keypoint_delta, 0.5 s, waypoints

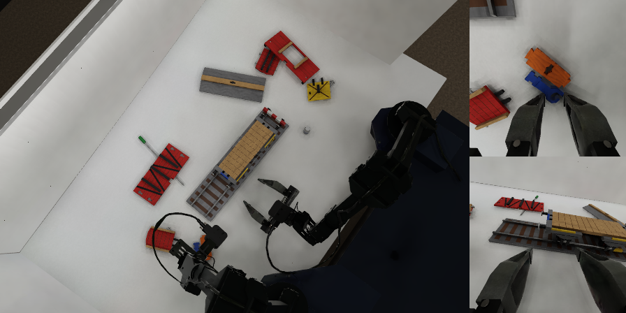R 55 1224 158, -75 29 60, 58 -16 80, 69. L -112 1268 -38, 0 100 1, 76 1 -65, 27. Camera 1280, 0 98 21, 100 0 0

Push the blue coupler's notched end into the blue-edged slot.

R500501500498500497503498504 L500436507478500519522500487
